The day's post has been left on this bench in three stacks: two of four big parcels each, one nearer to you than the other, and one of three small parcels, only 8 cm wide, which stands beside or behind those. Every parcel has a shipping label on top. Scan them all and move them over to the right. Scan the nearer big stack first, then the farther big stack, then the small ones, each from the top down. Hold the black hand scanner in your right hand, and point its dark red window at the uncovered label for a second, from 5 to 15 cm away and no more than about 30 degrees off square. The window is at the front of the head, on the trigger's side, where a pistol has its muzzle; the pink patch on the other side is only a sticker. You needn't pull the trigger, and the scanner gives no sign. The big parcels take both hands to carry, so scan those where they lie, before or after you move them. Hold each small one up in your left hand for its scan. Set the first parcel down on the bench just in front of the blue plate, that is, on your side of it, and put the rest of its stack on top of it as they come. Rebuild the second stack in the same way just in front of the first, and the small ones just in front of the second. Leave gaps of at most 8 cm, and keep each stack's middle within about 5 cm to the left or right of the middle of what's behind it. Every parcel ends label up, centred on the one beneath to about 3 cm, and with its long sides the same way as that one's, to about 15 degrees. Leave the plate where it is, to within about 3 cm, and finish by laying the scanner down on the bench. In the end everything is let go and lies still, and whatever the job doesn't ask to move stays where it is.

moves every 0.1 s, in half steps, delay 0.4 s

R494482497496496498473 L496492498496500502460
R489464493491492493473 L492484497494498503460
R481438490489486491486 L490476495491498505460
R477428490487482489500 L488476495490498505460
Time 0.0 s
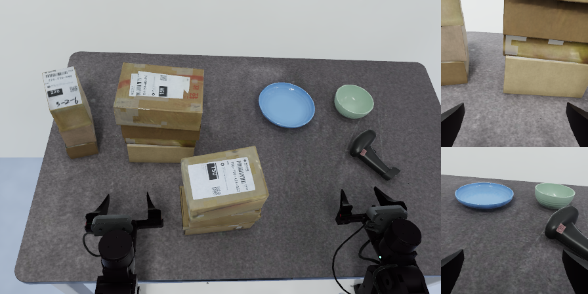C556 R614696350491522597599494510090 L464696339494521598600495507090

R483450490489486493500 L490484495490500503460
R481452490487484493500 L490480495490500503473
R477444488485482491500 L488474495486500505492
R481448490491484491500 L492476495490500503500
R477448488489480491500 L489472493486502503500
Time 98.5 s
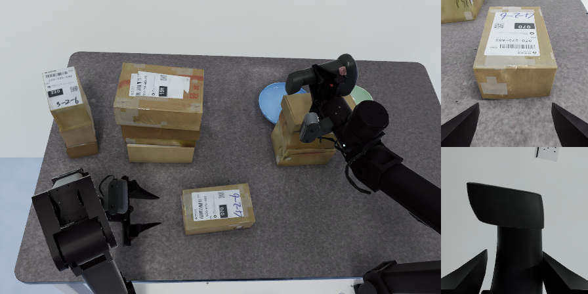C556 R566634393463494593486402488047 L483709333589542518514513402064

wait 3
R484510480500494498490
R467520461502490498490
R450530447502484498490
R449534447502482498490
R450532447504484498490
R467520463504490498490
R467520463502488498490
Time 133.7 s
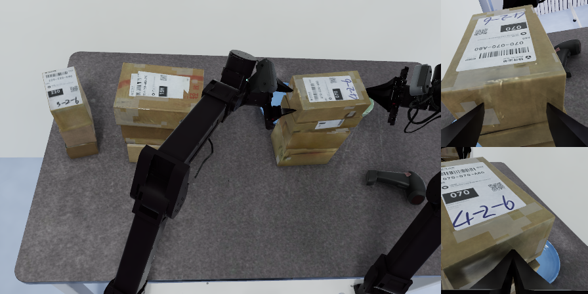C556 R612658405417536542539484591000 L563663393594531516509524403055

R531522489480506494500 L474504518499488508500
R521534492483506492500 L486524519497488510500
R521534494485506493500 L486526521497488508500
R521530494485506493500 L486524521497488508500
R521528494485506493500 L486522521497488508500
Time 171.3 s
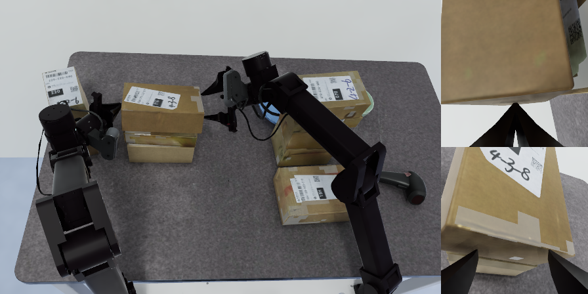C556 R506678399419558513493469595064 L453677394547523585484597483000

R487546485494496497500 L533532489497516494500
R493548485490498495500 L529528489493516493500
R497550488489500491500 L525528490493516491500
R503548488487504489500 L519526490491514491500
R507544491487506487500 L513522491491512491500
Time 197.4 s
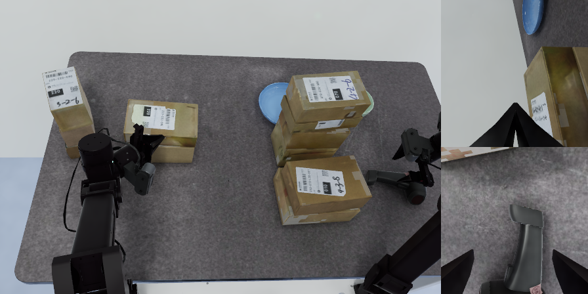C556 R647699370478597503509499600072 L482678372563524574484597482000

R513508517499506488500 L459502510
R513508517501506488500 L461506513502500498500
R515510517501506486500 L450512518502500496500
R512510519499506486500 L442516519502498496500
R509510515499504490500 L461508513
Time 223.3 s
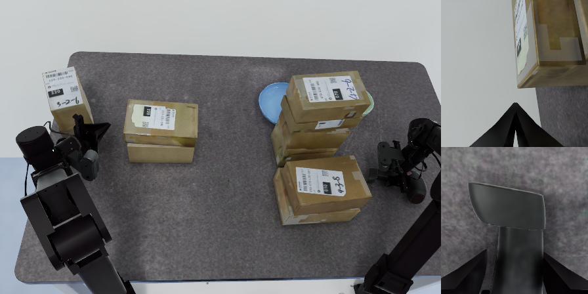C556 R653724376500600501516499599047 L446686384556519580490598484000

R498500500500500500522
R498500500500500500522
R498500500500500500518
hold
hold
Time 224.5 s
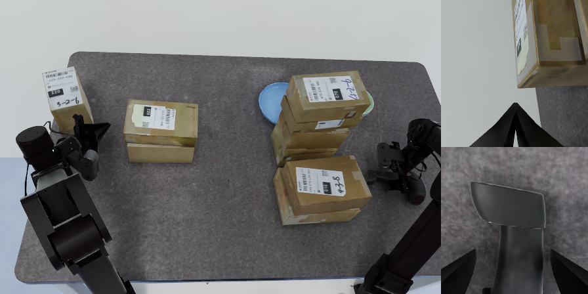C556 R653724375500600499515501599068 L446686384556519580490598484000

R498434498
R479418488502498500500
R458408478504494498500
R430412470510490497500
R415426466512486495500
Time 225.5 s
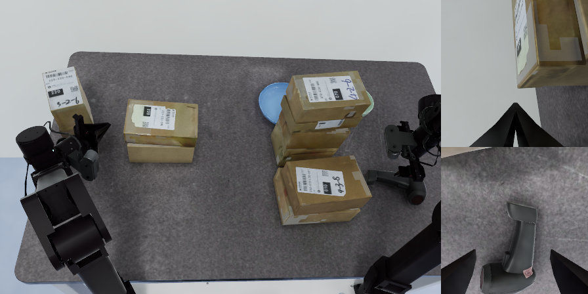C556 R641692370502600507508493599068 L446686384556519580490598484000

R447480487510486499500
R433474488514484501500
R454482494512490501500
R454486494510490501500
R442484495514486503500
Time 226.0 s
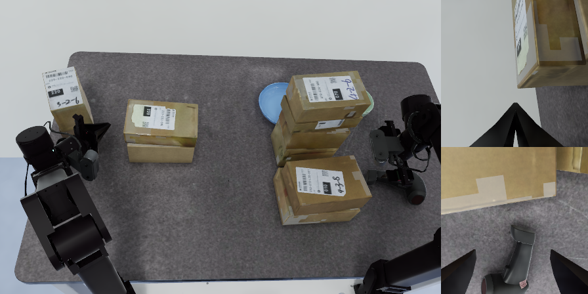C556 R624685365503599515495485599068 L446686384556519580490598484000

R428480494516482503500
R452486500512488503500
R452488502512488505500
R438488502513486507500
R424484501515482509500
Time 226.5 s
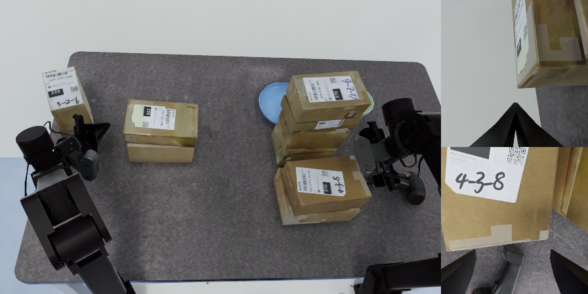C556 R612681362500597522483478596068 L446686384556519580490598484000

R447488503511490507500
R447488505511490509500
R433488506513488511500
R421488507515484513500
R445490507511490511500
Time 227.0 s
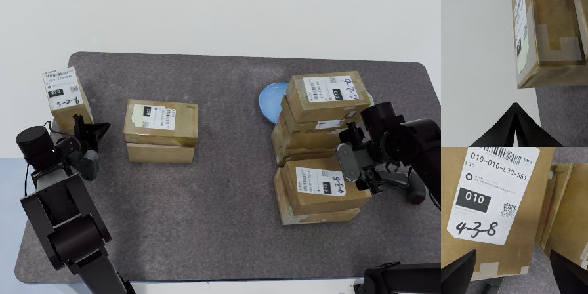C556 R595678360492595531470468590068 L446686384556519580490598484000

R445490511511492513500
R430492514513492515500
R418492515512490519500
R443492513509494515500
R442494517509494517500
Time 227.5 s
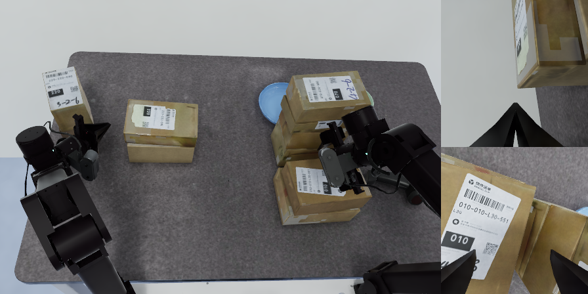C556 R583676359483592536463460584068 L446686384556519580490598484000

R430496520510494519500
R416496523510494523500
R440492519509496517500
R442494523506498519500
R431496530508498523500
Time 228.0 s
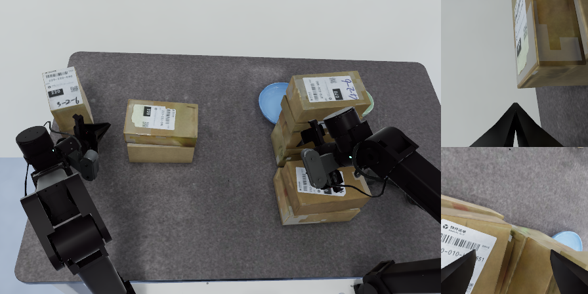C556 R567676361470587540461451578068 L446686384556519580490598484000

R419498535508498525500
R441494527506498521500
R443494531506500521500
R434496538508500525500
R424500545507500529500
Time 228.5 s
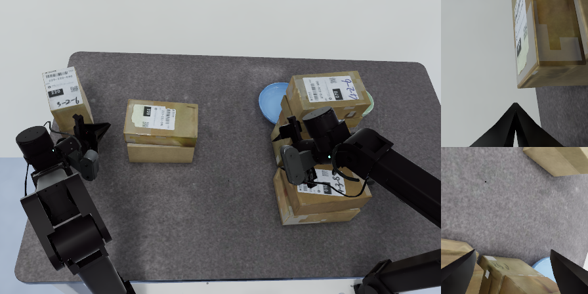C556 R552677365458580542465443574068 L446686384556519580490598484000

R449492532506500521500
R453494536504500522500
R444498547506500527500
R439502555505502529500
R444500561505502529500
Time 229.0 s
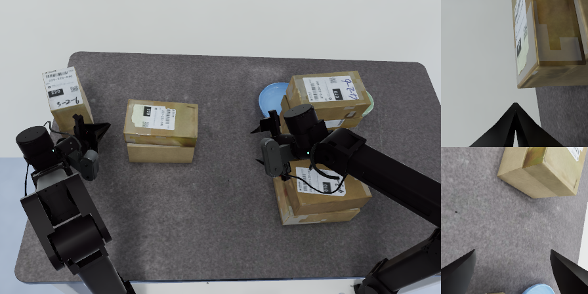C556 R539680371447573544473437573068 L446686384556519580490598484000

R446498565505502531500
R454502564505502529500
R468496543506502521500
R477492538506502519500
R478492540504500518500
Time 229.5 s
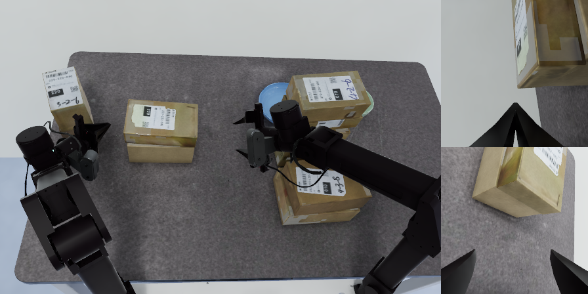C556 R528683381436563544484432572068 L446686384556519580490598484000

R482498541503500516500
R485496535503500514500
R486492527505500512500
R488492525505502510500
R490494525503502510500
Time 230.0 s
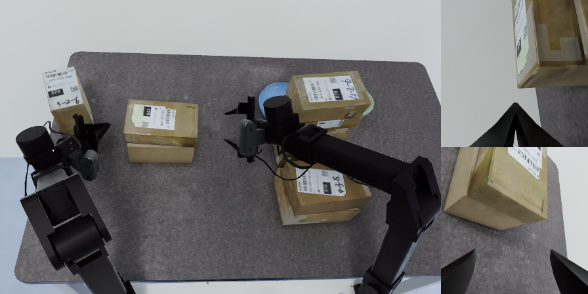C556 R522686390429554546493430571068 L446686384556519580490598484000

R490494523503502510500
R492496523503500510500
R490494521503500508500
R494492518503500506500
R495492512503502506500
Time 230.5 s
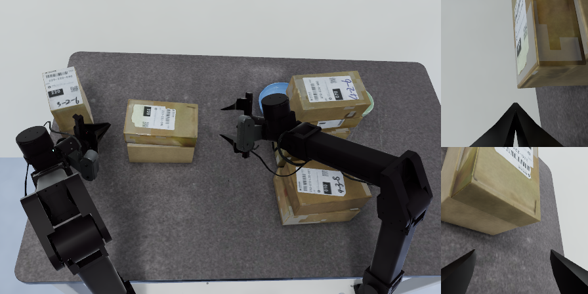C556 R520687394426549546497430571068 L446686384556519580490598484000

R497492510504502504500
R497494510
R499496508
R499496508
R499496508
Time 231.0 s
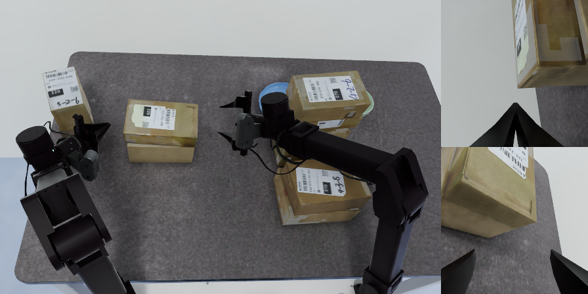C556 R519688396425547546499429571068 L446686384556519580490598484000

R499496506
R499496506
R500496504
hold
hold
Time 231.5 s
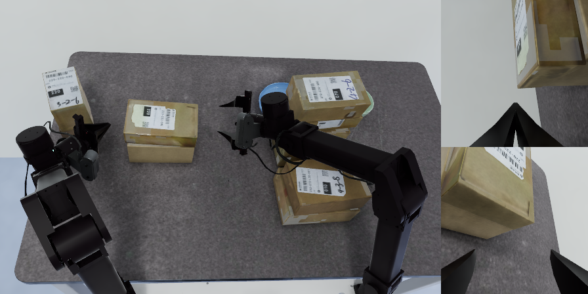C556 R519687397424546546500429570068 L446686384556519580490598484000

hold
R494510499502498502460 L503508506
R486518499506498503460 L507518515
R472532498510496503460 L514530527496500500500
R462540495512496503466 L517534536494500501500
R448538493512496503479 L522534548
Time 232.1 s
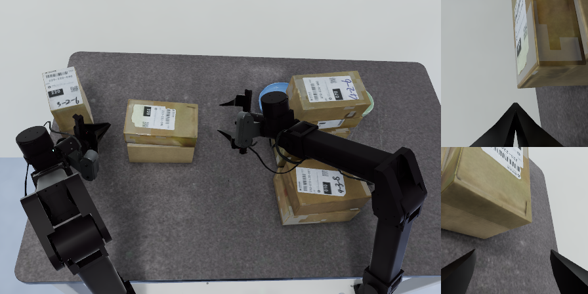C556 R519687397424545547501428570061 L446686384557519580490598484000

R440532495512496503500 L525532558
R458514496508498503500 L515518539
R472500498 L510502525
R476492502 L508496521
R472496494502496502500 L517500514
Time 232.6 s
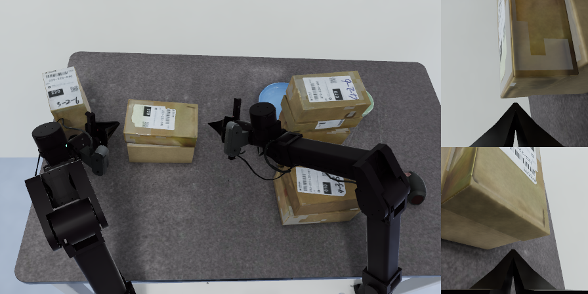C556 R511695397422540549501424565000 L450694392557522579489598481000

R475502486502494502500 L522500502
R480502482500492502500 L520498496
R481498484500492502500 L522494496
R485484485502494504500 L520484496498506498500
R485470485502494504500 L520474496498506496500
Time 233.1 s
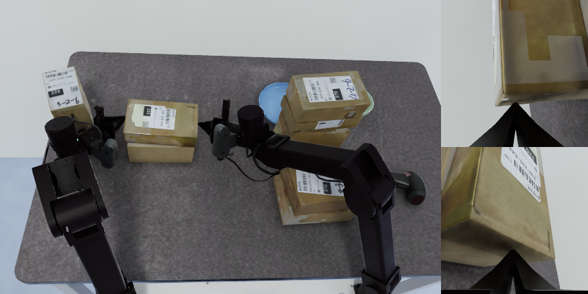C556 R505695397422537550502422562000 L452696397556522580488598481000

R487452485502494504500 L520458496500508496500
R485432485503492506500 L518448498502508498500
R483440486505492507500 L516462497502508498500
R483462486505492507500 L516484497502508498500
R485482485502492504500 L518498496500510496500
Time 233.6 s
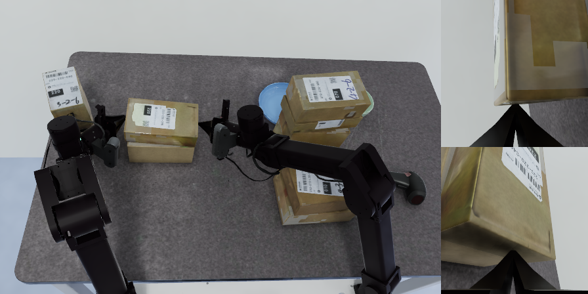C556 R505695398422538550502422562000 L453693397553524582489597479000

R485482485502492504500 L518496496500510496500
R485482485502492504500 L518494496500510498500
R483482484503492506500 L518492496502510498500
R485482485504492504500 L518492496502508498500
R485484487504492504500 L516492495502508498500
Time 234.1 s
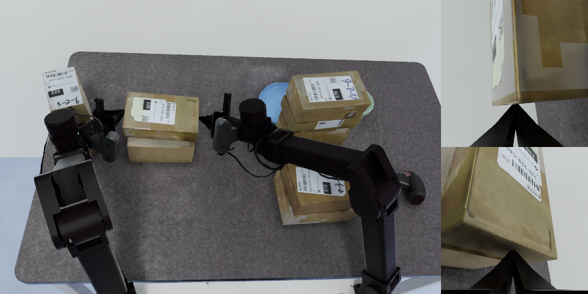C556 R505689398422537550503421562000 L453689398552523582489597479000

R487488487502494504500 L516494495502508498500
R487492487502494504500 L514498495500508498500
R487492489502494502500 L514498495500508498500
R489494489500494502500 L514498495500506498500
R489496489500494502500 L514500495500506498500
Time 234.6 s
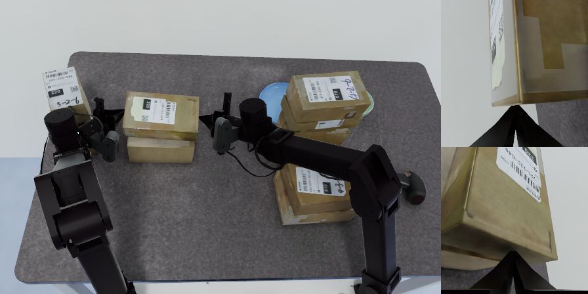C556 R504688398421536550503421561000 L453688398553523582489597480000

R489496489500494502500 L514500495500506498500
R489496489500494502500 L514500495500506498500
R489496489500494502500 L514500495500506498500
R489496489500494502500 L514500495500506498500
R489496489500494502500 L514500495500506498500
R489496489500494502500 L514500495498506496500
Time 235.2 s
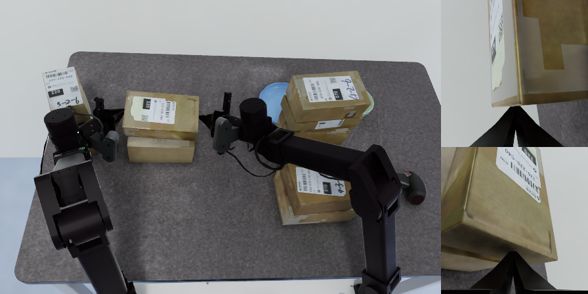C556 R504688398421535550504421561000 L453688398553523582488597480000

R489496489500494502500 L514500495498506496500
R489496489500494502500 L514500495498506498500
R501488472500494502500 L532494479498506498500
R510480457500494502500 L549488464498506498500
R523474444 L564482456498508498500
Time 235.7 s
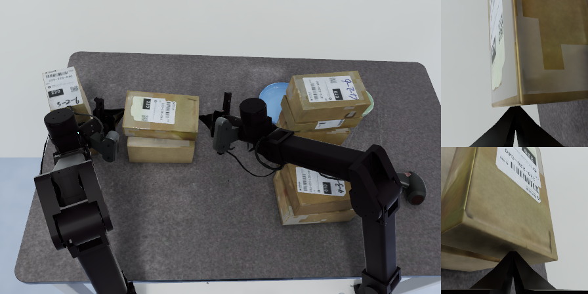C556 R504688398421535550504421561000 L453688398553523582488597480000

R530474438502496502500 L573480450498510496500
R529474440 L573482450496512496500
R531476441500498502500 L575484452496514496500
R535476441 L579486451496516496500
R540476439498498502500 L581486449496516496500
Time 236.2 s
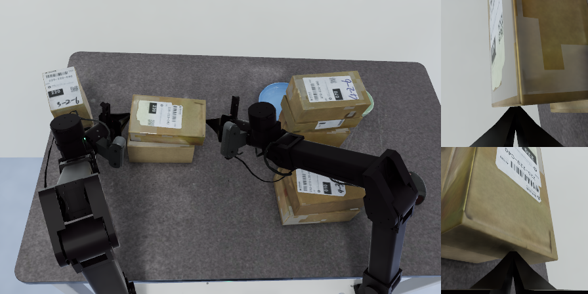C556 R510685392422536551503421561000 L459685391552523582488597480000

R518484457 L559492465496516496500
R521484462498496502500 L561492467496516496500
R534486453498496502500 L576492461494518495500
R547480448498498500500 L586484454496520496500
R523484464 L563490466496518496500
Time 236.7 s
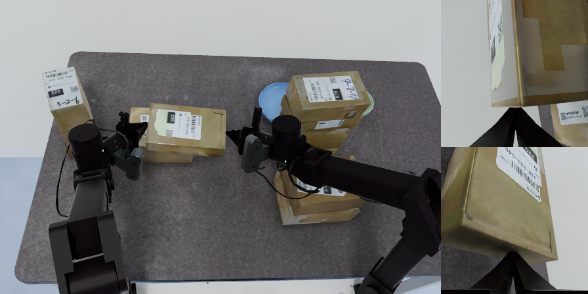C556 R523680381424537554505421561000 L471680382554524581487597480000

R527488466496494502500 L567492468496520496500
R542490462496496502500 L582492463496522496500
R552484454496496500500 L592486456499522494500
R525488468498494502500 L565490468499518494500
R527492470498492502500 L567490470498518496500
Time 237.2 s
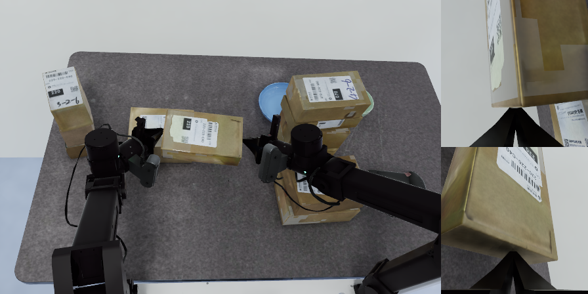C556 R533677373427539556505421562000 L482678376557525578486597479000

R541492466496492500500 L581488465498520496500
R554486459496492500500 L594484460498522496500
R525492466496488502500 L565488470498518496500
R523498466494486501500 L565490474498518496500
R538496461494486501500 L579486471501518494500
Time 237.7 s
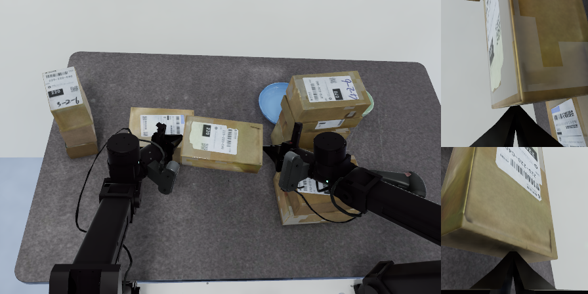C556 R546675367431542559506422563000 L495676371562526574485597479000

R550494456494486501500 L593480468503520494500
R521496466496484504500 L564480478505516494500
R521500468494482503500 L564478482505514494500
R535502463492480503500 L578474479505514494500
R544500460492480503500 L589472476507516493500
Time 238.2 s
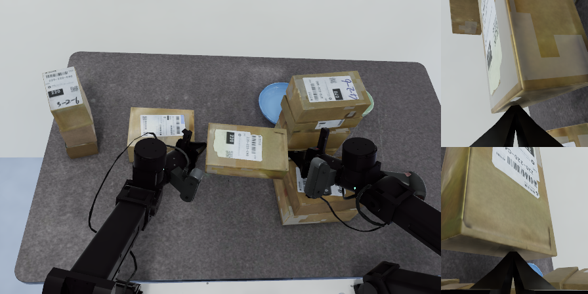C556 R561672363435545561506423563000 L510676366567528569484596477000

R544504460490480503500 L588472480507514493500
R544508462490478503500 L590468482509512491500
R525506464490478505500 L571462488511510489500
R525504464489478507500 L571460492511508489500
R535506463489478507500 L581458493511508487500
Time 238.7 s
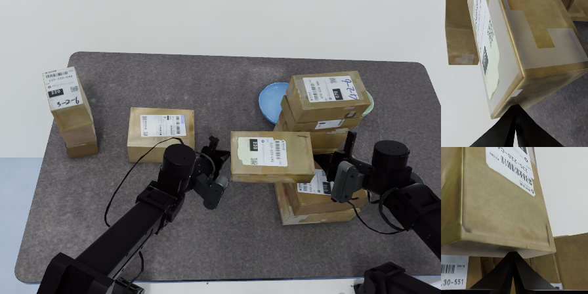C556 R574671361437546562505422563000 L523677362570530565482595475000

R517508463489478509500 L563456496513506487500
R513512465487478511500 L558454499513504487500
R525512468485478513500 L568452502513502485500
R533514469485480513500 L576454503514500483500
R531516469485482513500 L572454504516498483500
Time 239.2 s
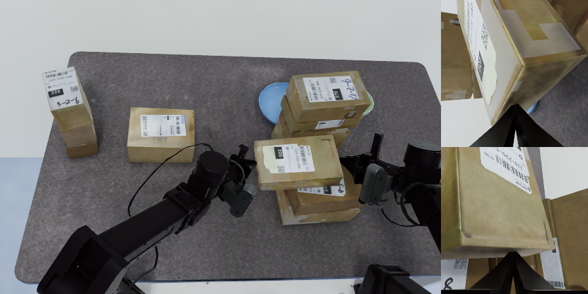C556 R591670360439549562501422563000 L541681358573534559479594473000

R527518468485482515500 L565452510516494483500
R525520470485484515500 L563452514516494481500
R522524474485486515500 L557454517516492479500
R524526476484490517500 L555454519516490479500
R516532477484492517500 L544462522516488479500
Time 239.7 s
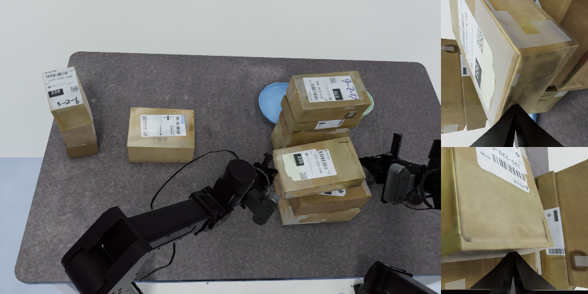C556 R604672361438552558495423564000 L555684354575535556477593472000

R508540477484494517500 L532472523514488481500
R494540473482496517500 L516478524514490483500
R485540471480498518500 L506490523509492487500
R477534470480498518500 L500498520507492491500
R473534467480498518500 L498506518507492493500
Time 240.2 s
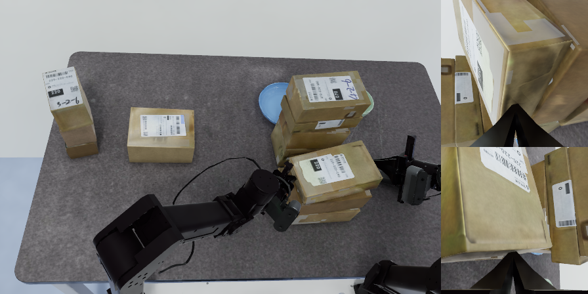C556 R616677363436554555490423564000 L567688353575533557479594474000

R479526468480498516500 L490510519504494496500
R483520468478500516500 L482512520502494498500
R493512469481500514500 L472510520500492502500
R502506472481502512500 L466506517500490502500
R520496478483502511500 L462494503502488502500
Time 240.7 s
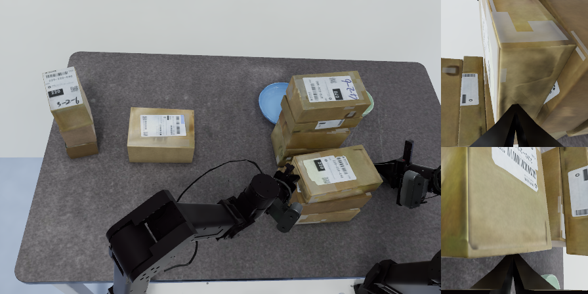C556 R618683364437554555489423563000 L569688354577525559485596478000

R534492481483504509500 L460482496504484502500
R536500479484504503500 L461478505504480502500
R538490475482504500500 L457468506504476502500
R546472476482504500500 L454454502504474504500
R530486475480504500500 L461466515504474502500
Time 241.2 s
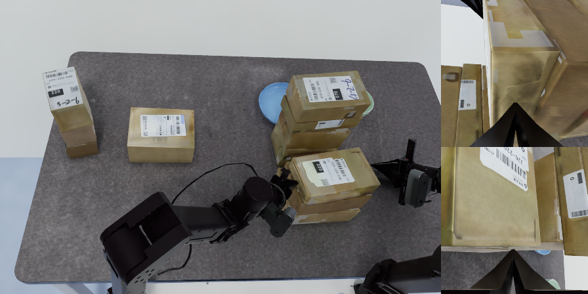C556 R619681363433552553491423564000 L568688349581525553485596478000

R511510471480504502500 L467492533502476502500
R504522472480504502500 L468506543502474504500
R506522474480504502500 L468502543502474502500
R506522474480504502500 L470500543502474502500
R506522474480504500500 L470498542504476502500
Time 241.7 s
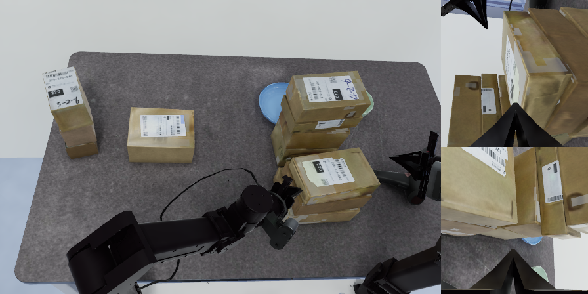C556 R627673364433551554491422562000 L566679341582523552485597480000

R504518480484502499500 L475498534504480502500
R501514486490502499500 L484498523502486500500
R501508492494502501500 L491498513502492500500
R502504496 L495498508
L497498506
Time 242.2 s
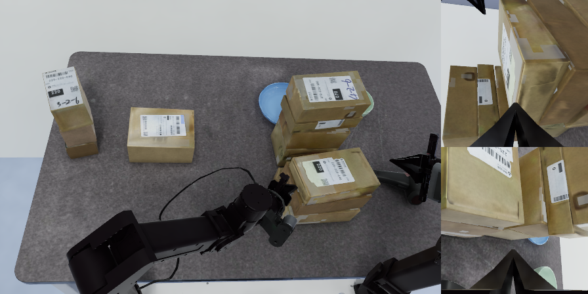C556 R627675362433553552493426567000 L563681344579525556485596478000

L498498504
hold
hold
hold
R478486500494496495500 L482498504500500502500
